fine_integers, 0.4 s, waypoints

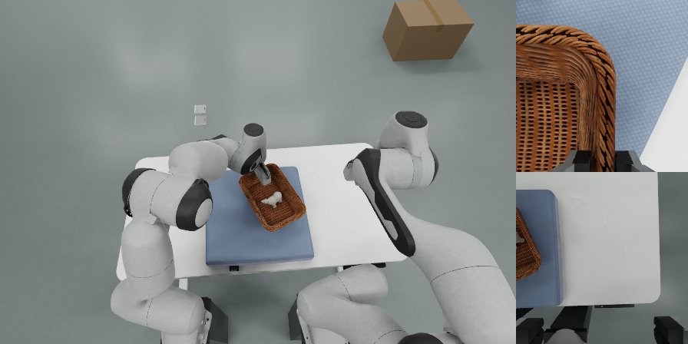R 310 -396 338, 0 0 -100, -1 -100 0, 77. L 535 -35 77, 3 0 -100, 90 43 3, 16. Camera -126 -34 1127, 53 -1 -85, -5 -100 -2
31031,-39569,33753,31407,-80,-49,7748,53532,-3526,7691,16587,26350,267,1610

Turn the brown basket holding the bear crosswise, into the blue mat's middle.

31020,-39568,33758,31403,-79,-48,7800,48331,3140,7587,11616,29138,-26,1047
